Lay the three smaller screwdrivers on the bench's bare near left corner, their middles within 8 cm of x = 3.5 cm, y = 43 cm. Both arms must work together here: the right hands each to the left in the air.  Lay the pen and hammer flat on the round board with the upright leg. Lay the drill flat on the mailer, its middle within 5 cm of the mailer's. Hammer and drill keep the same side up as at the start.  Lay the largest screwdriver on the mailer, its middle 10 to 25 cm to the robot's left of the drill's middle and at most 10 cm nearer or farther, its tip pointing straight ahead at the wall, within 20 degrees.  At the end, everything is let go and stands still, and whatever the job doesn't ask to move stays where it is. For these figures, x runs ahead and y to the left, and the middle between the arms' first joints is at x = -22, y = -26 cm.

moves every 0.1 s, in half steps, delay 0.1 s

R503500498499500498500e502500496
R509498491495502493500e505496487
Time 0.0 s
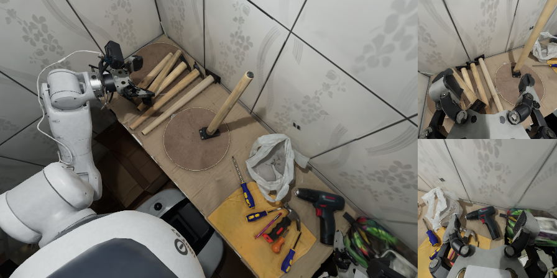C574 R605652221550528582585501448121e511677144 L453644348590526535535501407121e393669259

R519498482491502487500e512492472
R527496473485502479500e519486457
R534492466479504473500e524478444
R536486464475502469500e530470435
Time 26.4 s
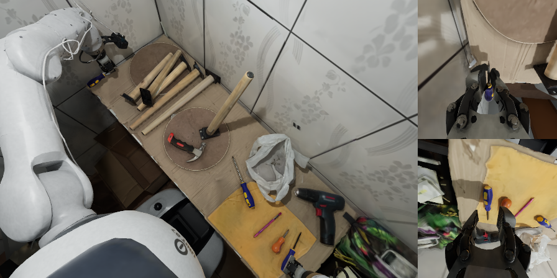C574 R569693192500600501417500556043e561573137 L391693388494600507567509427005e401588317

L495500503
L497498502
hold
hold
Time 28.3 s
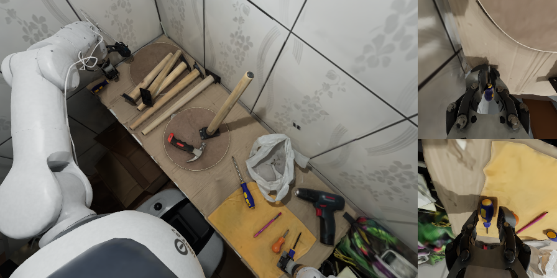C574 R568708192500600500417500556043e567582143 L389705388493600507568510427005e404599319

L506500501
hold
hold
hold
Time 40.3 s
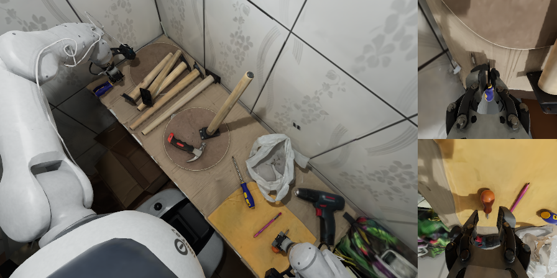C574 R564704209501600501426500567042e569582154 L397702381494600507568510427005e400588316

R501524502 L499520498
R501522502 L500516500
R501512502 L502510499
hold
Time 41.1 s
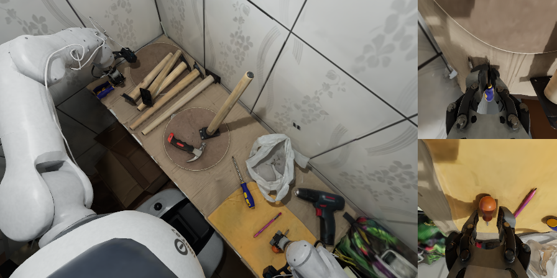C574 R564709209500600501426500567036e570585156 L396706381494600507568510427006e401591317

R502500499498500501471 L500500500500500500513
R502500499498500501473
R500500500500500500473
R497500500500500500473
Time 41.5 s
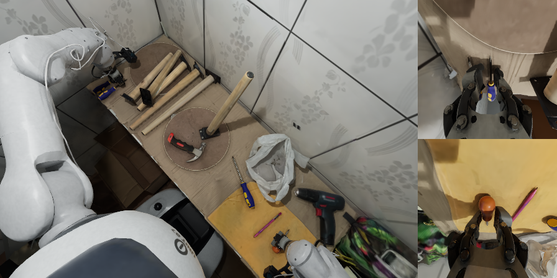C574 R564709209500600501426500567028e570585157 L397706381494600507568510427020e401591317

hold
R500492500 L500484500
R498482501 L500470500
R492474506501500502490 L502450496499500498500
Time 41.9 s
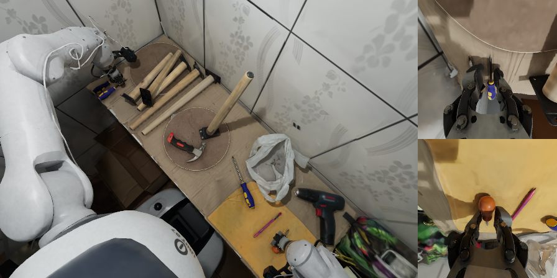C574 R564708209500600500426500567028e570585156 L397704381493600507567510427020e400589317

R485472510503500505490 L503436490
R474468519507500507490 L520416466496496491500
R465464527510498510490 L535404443492496486500
R448460537514496517490 L558410422488494479500
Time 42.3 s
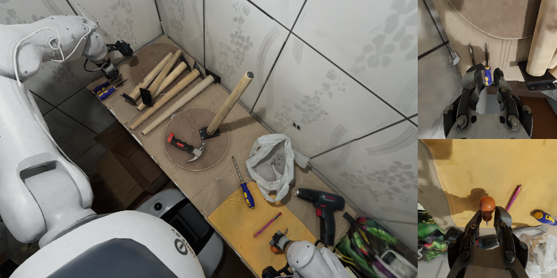C574 R560702211496600503426495567028e569582154 L399690376497600504569505428020e396578312

R439458546518496519490 L570422408485494476500
R432458549521496522490 L575440398483494476500
R428458551523494525490 L577450394481494474500
R427458549523496525490 L581462393481494474500
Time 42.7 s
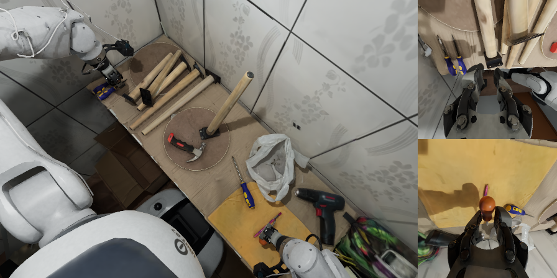C574 R547694220481597516426476562028e568582150 L413676358514599493572485432020e392564302

R426460548523496525490 L584466394480494475500
R424462549525496524490 L589472395480494475500
R424464549525496524490 L591476396480494475500
R424462549523494525490 L593480397478494476500
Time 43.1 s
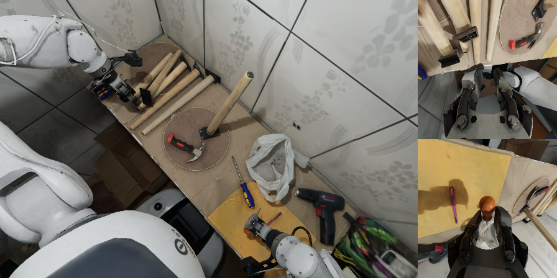C574 R532686230464588531430453554028e569585147 L431669337533593481570463439020e390557296

R426462548522496524490 L593482399478494476500
R427464549521496522490 L598484400481494477500
R424464549520496520490 L601484401481496477500
R427464552517496517490 L603486400480498480500
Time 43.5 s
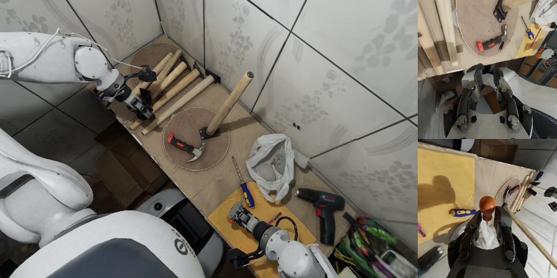C574 R517678241449575543439434543028e570589150 L451666317549582471566443450020e388556293

R427464552516496516490 L605488403482498481500
R434468552511496512490 L604490401483498483500
R442472549506498508490 L603492400483498483500
R460480541 L603492400485500486500
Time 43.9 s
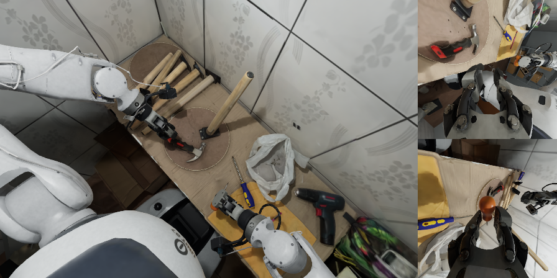C574 R504671251441565548445424536027e572591158 L472664299560571464559430460020e387561297

R473486531 L603492400486500488500e519550548
R487494516 L600492399489502491500e536550553
R496498505e501508502 L593496397491502494500
L574496415494502495500
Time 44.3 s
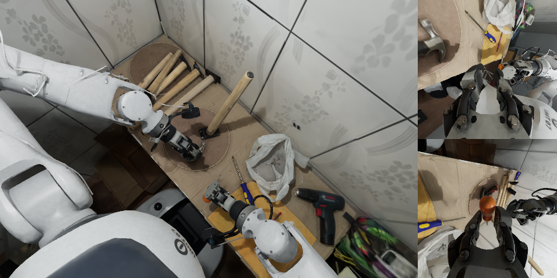C574 R499669256441564549446424535027e571590165 L493662281566564460554423466020e391570306

L550500432496504498500
L523504464
L506502484
hold
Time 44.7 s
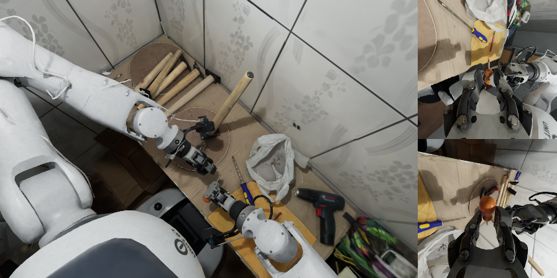C574 R499669256441564549446424535027e572591165 L502662271567562458552421467020e401572311

hold
hold
hold
L512514489498502501514
L528528480498502501514
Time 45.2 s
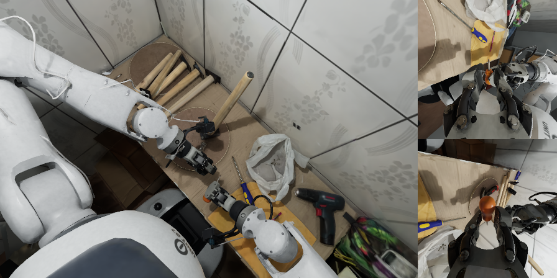C574 R499669256441564549446424535027e572591165 L502662270567562458552421467022e402572311

L529532479500502503509
L525528480
L520520486
L517516490
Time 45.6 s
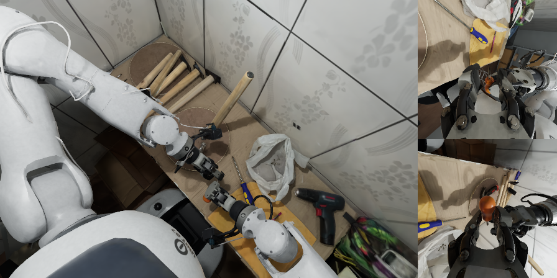C574 R499669256441564549446424535027e572591165 L508668266565562457553422467033e413573314

L509508496
L504502499
hold
hold
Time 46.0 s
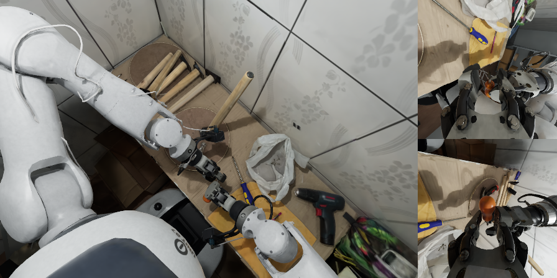C574 R499669256441564549446424535027e572591165 L509669265565563457553422467033e416574314

L501498502499498498467
L501498502499498498467
L500500500500500500480
hold
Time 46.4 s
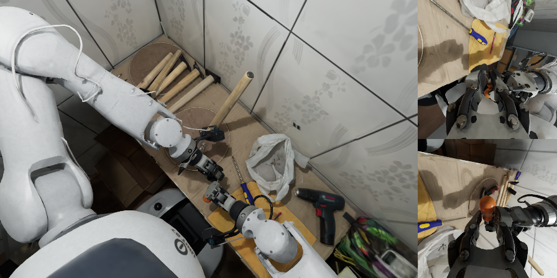C574 R499669256441564549446424535027e572591165 L509669266566562457553422467005e416574315

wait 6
R501500502500500500516
R501500502500500500516
R501500502502500499514
R498500501
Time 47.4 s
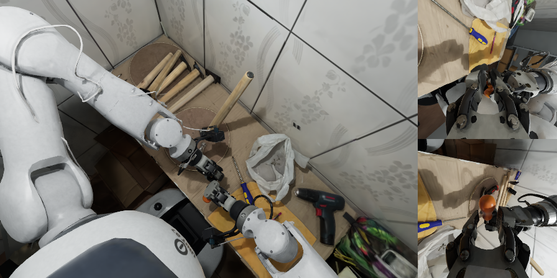C574 R499669257441564549446424535041e572591165 L509669265565562457553422467005e416574315

hold
hold
hold
R505492494
R512486489
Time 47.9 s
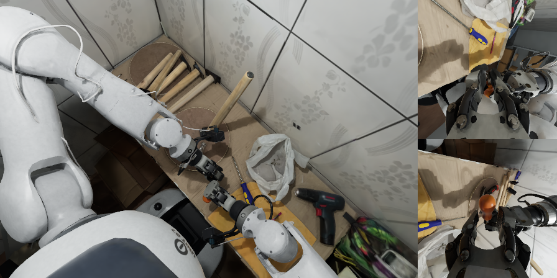C574 R499669256441564549445424534042e572591164 L509669265565562457553422467005e416574315

R521480485
R526478481
R543492474494502495500 L479496515
R557508469485504489500 L455492530
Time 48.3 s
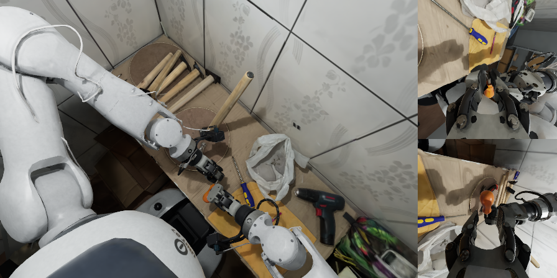C574 R503665253441565548445424535042e571589158 L509669266565562457553422467005e414574314

R575528464476510480500 L424490552501498502496
R590538461469512473500 L400488566505500504496
R594544455465514471500 L395488577506498505496
R593546458465514468500 L398486580509498506496
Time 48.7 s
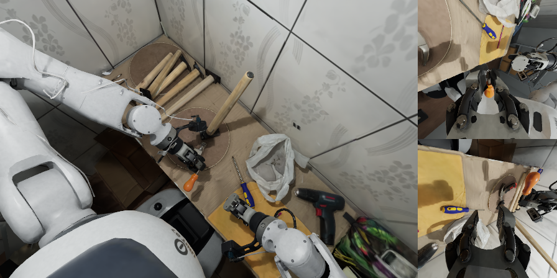C574 R518672244454581537438441552042e570585154 L491668276563565457554424464005e395573309

R591546455467514467500 L397490586511500509496
R592546454467516467500 L395496594514500512496
R592546454468516466500 L395502597515502514496
R591546455470514468500 L395504597516504516496
